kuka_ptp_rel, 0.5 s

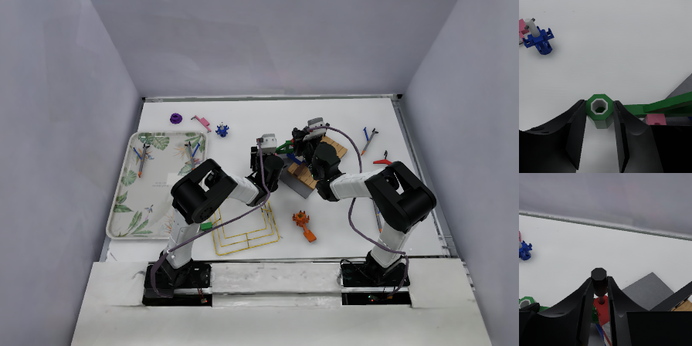R joints 33 102 42 63 14 0, 435 -76 179, 95 31 3, 31 -95 0, 14. L joints -48 119 56 47 -56 -9, 418 51 86, 97 16 -17, 15 -99 -7, 28. Camera -173 54 959, 50 0 -87, -1 -100 0

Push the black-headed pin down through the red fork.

R: PTP_REL {A1 -0.41, A2 3.79, A3 -1.13, A4 5.29, A5 -0.33, A6 -0.14}
R: GRIP(11.5)
L: PTP_REL {A1 0.02, A2 0.00, A3 -0.03, A4 -0.18, A5 0.00, A6 -0.34}
L: GRIP(0.0)
